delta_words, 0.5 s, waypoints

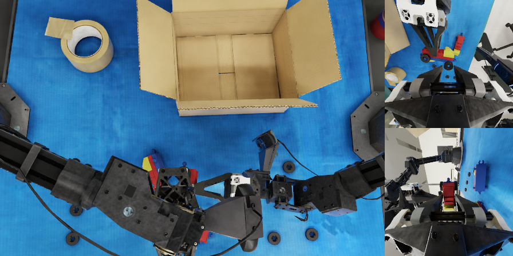R 21 650 27, -100 2 8, 2 100 1, 31. L -14 606 -19, -2 100 4, 5 4 -100, 27. Camera 789, 2 98 21, 100 -2 0

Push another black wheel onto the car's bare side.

R right 0 tipaway 0 close 14 L right 4 up 6 away 3 tipright 1 close 11
